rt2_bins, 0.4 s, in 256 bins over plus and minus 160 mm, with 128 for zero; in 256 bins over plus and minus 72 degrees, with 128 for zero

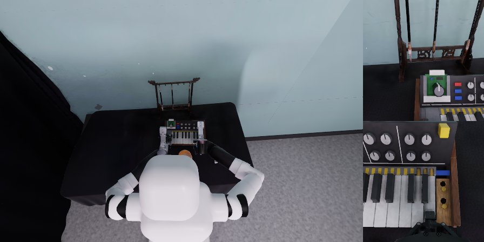R 505 -146 43, 58 -1 -81, -3 -100 -1, 0. L 550 89 73, 91 -3 -42, -3 -100 0, 0. Camera -148 -30 1257, 57 1 -82, -1 -100 -1

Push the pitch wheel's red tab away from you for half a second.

0 128 128 128 128 128 128 255 129 128 127 128 128 128 255
